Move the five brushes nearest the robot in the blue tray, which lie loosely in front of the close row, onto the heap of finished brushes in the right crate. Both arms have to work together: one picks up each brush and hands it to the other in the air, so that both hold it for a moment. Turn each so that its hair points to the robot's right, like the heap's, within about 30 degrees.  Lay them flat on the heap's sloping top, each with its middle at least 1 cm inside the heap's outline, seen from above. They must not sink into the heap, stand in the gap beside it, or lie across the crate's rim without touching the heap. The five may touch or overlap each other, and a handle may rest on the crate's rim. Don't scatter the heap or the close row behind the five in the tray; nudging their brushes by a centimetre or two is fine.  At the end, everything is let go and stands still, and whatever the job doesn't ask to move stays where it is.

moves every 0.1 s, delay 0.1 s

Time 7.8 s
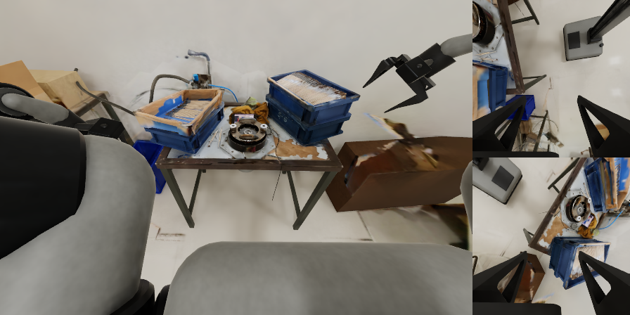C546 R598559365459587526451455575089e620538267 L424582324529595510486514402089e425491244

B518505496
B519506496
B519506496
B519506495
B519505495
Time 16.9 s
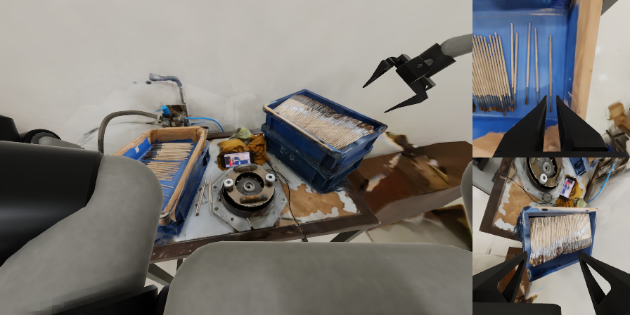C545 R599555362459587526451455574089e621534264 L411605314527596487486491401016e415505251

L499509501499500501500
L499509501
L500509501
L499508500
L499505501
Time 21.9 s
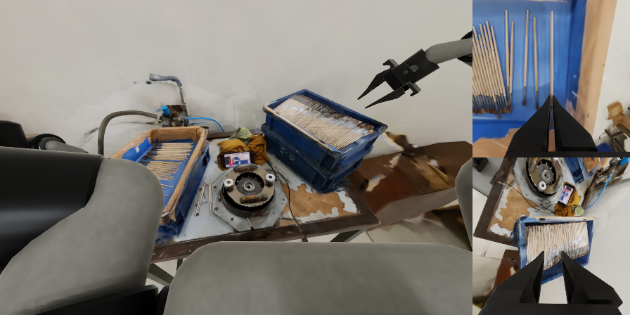C545 R590559360456587524448454572029e622532262 L408607315526596486485489402004e414508252

R480500495503493500500 L505467504501507500497
R478504493502493500500 L513471508502510499497
R474507492503491500500 L522472511503514499497
R474508492503491500500 L523475511504513499497
R475510492502492500500 L525483511503513499497
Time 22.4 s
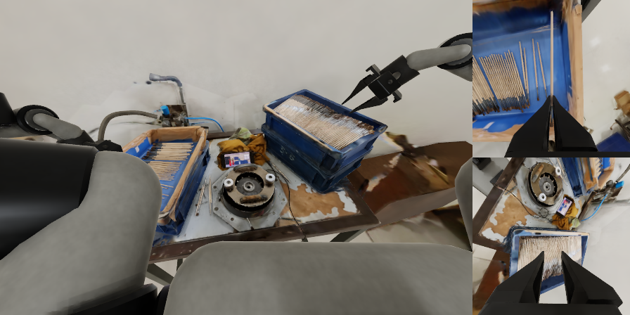C545 R577560356453585522439450562029e622531261 L414593318524596485469493405004e415503251

R470511491503490501500 L530490512503514499497
R470511491502490501500 L532494511503514498497
R471511491502491501500 L530497509502513499497
R469510491503490501500 L532498511502514499497
R471509491503490501500 L532499510502513499497
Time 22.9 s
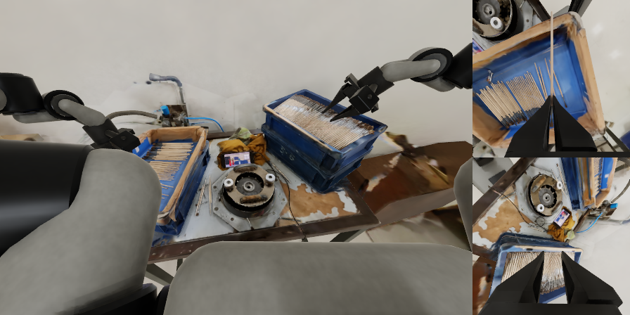C545 R563564352449584519431447549029e621536264 L429588325523596486448499414004e414507252

R470509491502490501500 L530503509502513499497
R468508491503490501500 L532503510502514499497
R470508491503490501500 L531502510502513499497
R471507491503490500500 L532503509502513499497
R469508491503490500500 L533503510502514499497
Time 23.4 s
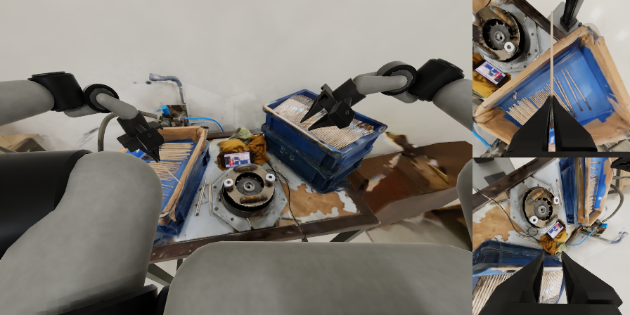C545 R548569348443581513426443536029e619545268 L444588332520597485430504429004e409522256

R471507491503490500500 L533502510502513498497
R472506492504490500500 L534501511503513497497
R469507491504489499500 L535498514504514498497e511515525
R470507491503490500500 L531496514504514499497e512499525
R471506492504490500500 L530491516505513500497
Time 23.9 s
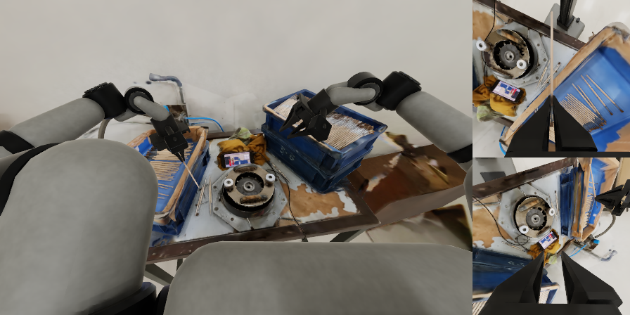C545 R532573344440580507423440521029e614553274 L460593335520596482416507447004e411543265

R470507491504490500500e487509514 L533489519506514499497
R472506491504490500500e488507513 L531496513504514499497
R472505493504491500500 L530498513504514500497
R469507494504490501500 L531495515504514500497e520493527
R471509492503490501500 L531496512504514500497e519493525
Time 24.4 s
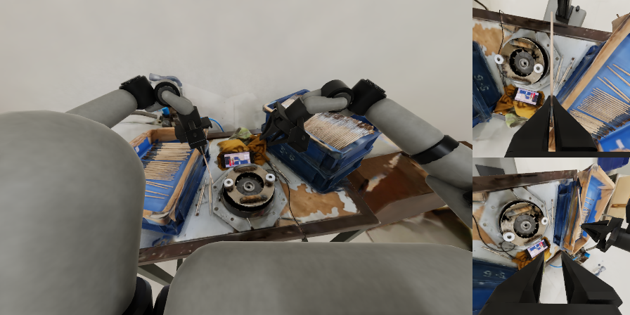C545 R518577339439579501421439504029e608559280 L475592343518597485406512467004e419544278

R475513495503492500500 L531495514505513500497
R477518496504492499500 L532496515504514499497
R478521494503492499500 L532499511503514500497e525494525
R488512497502496500500e492504505 L518498506502508501497
R494513499e496503501 L515494507502504500497
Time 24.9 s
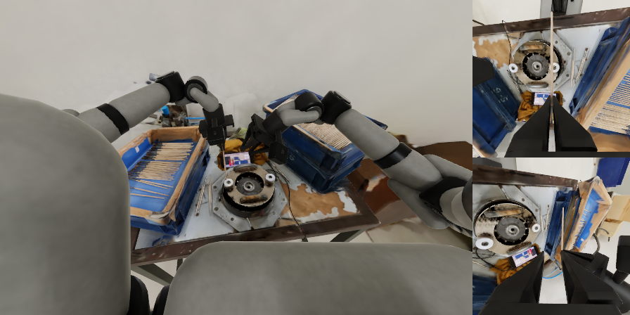C545 R505584336438578497422438491029e599566285 L490592349516598486402515489004e429543290

R497514501 L514497507
R496515499500499499500 L516499507501503500497e513484510
R495513497 L514498505502503501497e512478509
R495510499 L509495506502502502497
R496509499 L507494506
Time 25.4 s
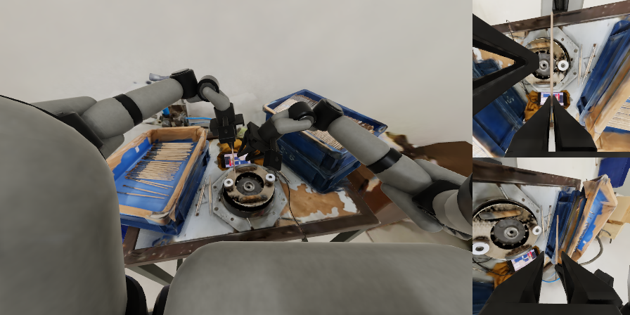C545 R504590336438579497422438490029e598569285 L497592352516598486402515492003e435539294

R497508498 L507498503501502500497
R497508498 L505499502e508483504
R497508499 L505500502e510478504
R497508499 L505496504502502502497
R498506499 L504493504
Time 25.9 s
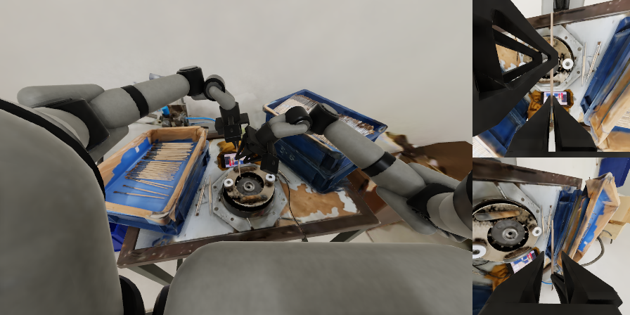C545 R502593336438579497422438490029e596571285 L501593353516598486401515493003e439534296

R499503499 L501497501
R499502499 L497499501e503490500
R499502499 L497499500e503490500
R500502499 L498497500
R500503499 L499498500
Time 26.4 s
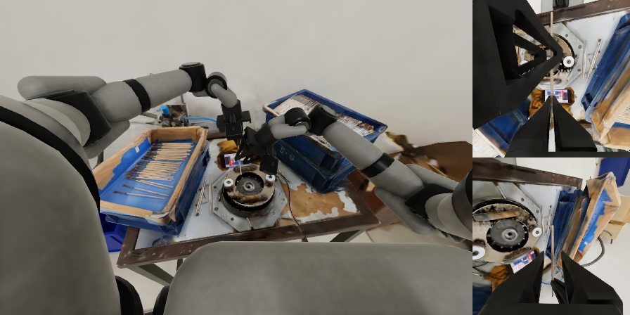C545 R502593336438578497422438490029e596571285 L502592354515598487401515494003e440532297

R500502499
hold
hold
hold
hold
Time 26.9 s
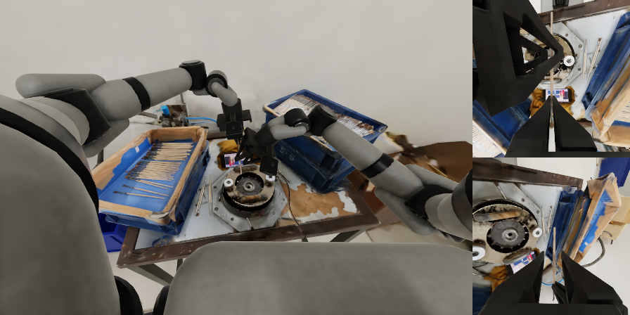C545 R502594336438579496422438490029e596572284 L502591354515598488401515495003e440531297

hold
hold
hold
R500500500500499500470
R500500500500499500470
R500500501500500500485
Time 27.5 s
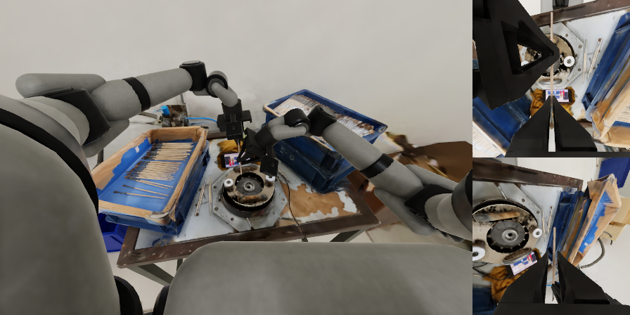C545 R502594336438579496422438489009e596572284 L502591354515598487401515495003e440531297

R500500501
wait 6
L500500500500500500514
L500500500500500500513
L500500500500500500511
hold
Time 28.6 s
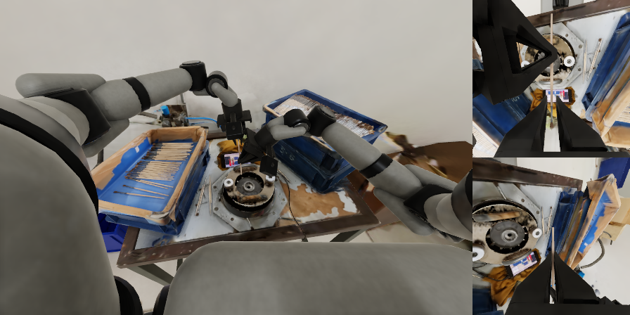C545 R502594336438578496422438489003e596572285 L502591354516598488401515495015e440531297

hold
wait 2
L496491501
L492481501
R509498506 L478483497499497500500
R517496513 L467491493499494501500e485475483
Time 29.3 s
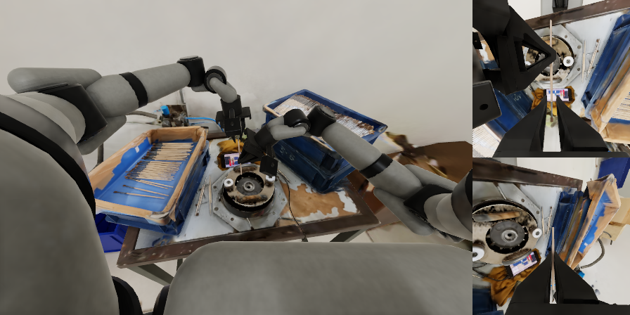C545 R502594336438578496422438489003e596571285 L501587353516598487401516495016e439528296

R524493519500505499497 L460499488498489502500e481474477
R526491521501509498497 L464497489498485501500
R518493514500507499497 L474494494499487500500
R519493515500510499497 L473499491497488500500
R524492520500514498497 L470501489496485500500
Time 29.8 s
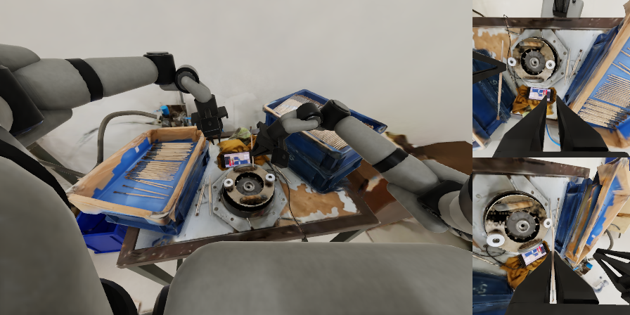C545 R512593343441581501419441496003e600568284 L483586348516598486404512477016e431519286

R521493517501512498497 L475500492497488501500
R520497514499511498497 L472499492498487501500
R524496517500514498497 L472499489497485501500
R522495516500512498497 L475500491498488500500
R521497514500511498497 L472499493498487501500
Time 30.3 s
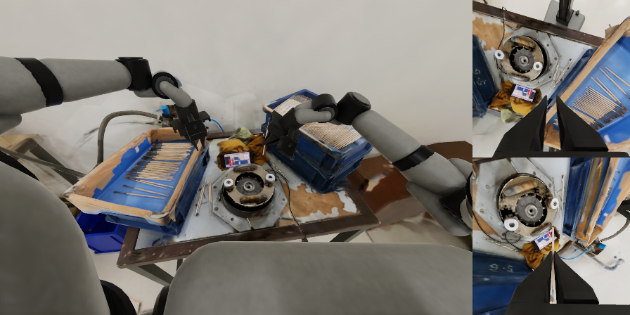C545 R524589353446583515418444514003e605564280 L470587343517597484411509456016e425515277

R524496518500514498497 L470500490497484501500
R522496516500512498497 L475500490497487500500
R522497515500511497497 L473499491498487500500
R525496518500514497497 L471499490498485501500
R523496516500512497497 L476500491498488501500
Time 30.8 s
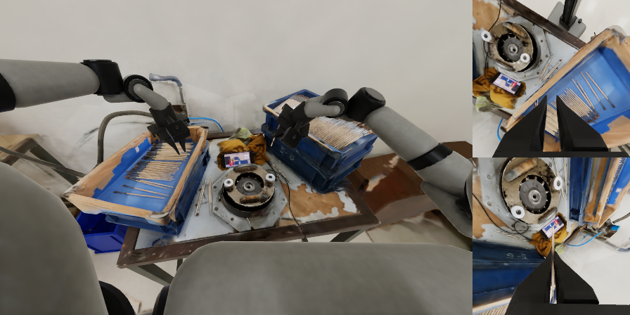C545 R533587360453584526421447530003e608562278 L457587338519597484423504436016e421512268

R522497515500511497497 L474500492498487500500
R526496518500514496497 L471500490497485500500
R524496516500512497497 L474501491497487501500
R522496515500511497497 L473500491497487501500
R526495519500514496497 L470499490497485501500
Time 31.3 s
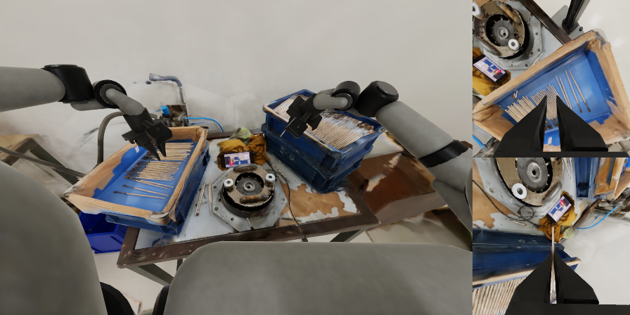C545 R544585368463586535427450546003e610560277 L444588334521596484439500421016e419509260

R524495517500512497497 L473501490497487501500
R524492517501512497497 L470502489497487502500
R527492520501515496497e502489503 L469504488496485501500
R523493516500512497497e502489503 L474504489497488501500
R522493516500511497497 L473509489497486501500
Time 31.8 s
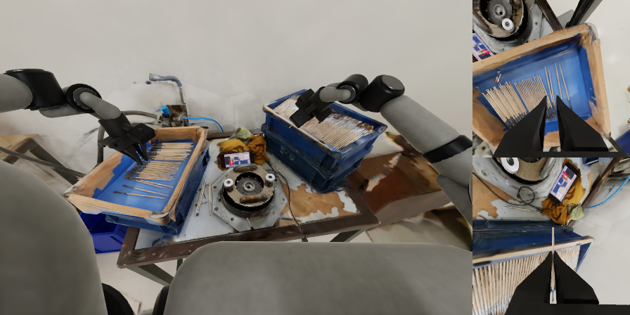C545 R555583377476587542436453561003e610558278 L431588329523596485458496410016e418508254

R525495518500514497497 L473516488496484501500
R521495515500512497497 L479515490496488501500
R517497513500509498497 L480521491497490501500
R520500515500511498497 L483527493498490500500
R522502515500512497497e498491506 L482532490497490500500
